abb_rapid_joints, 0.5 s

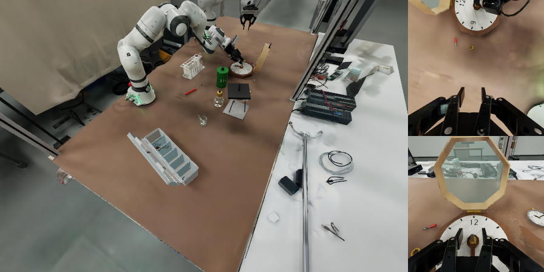R joints 52 52 13 -80 -89 131 117, 491 152 93, 81 10 -58, 13 -99 0, 43. L joints -25 -19 10 -147 4 129 51, 404 420 230, 0 -1 -100, -93 -36 0, 38. Camera 852 -1125 857, -29 49 -82, 88 48 -2
T_ROB_R: MoveAbsJ [51.6,52.4,13.3,-79.6,-89.5,130.7,116.8], vmax, fine, tool0;
T_ROB_R: g_MoveTo 42.7;
T_ROB_L: MoveAbsJ [-24.8,-18.8,9.6,-147.3,4.3,128.6,51.4], vmax, fine, tool0;
T_ROB_L: g_MoveTo 38.1;

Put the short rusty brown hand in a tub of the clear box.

T_ROB_R: MoveAbsJ [52.4,57.6,12.4,-76.3,-91.7,131.3,119.4], vmax, fine, tool0;
T_ROB_R: g_MoveTo 42.4;
T_ROB_L: g_MoveTo 37.9;
